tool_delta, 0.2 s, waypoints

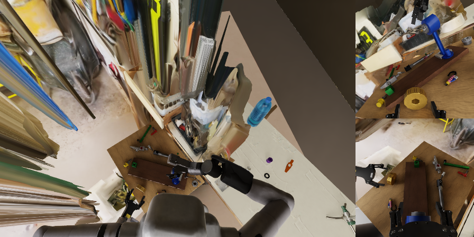R -26 1060 277, -69 70 19, 26 -1 97, 70. L -212 1214 167, 37 22 90, 75 50 -44, 69. Camera 1202, 1 88 47, 100 -1 0

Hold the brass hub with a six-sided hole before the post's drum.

R499500499500500500499 L500500501500500500501
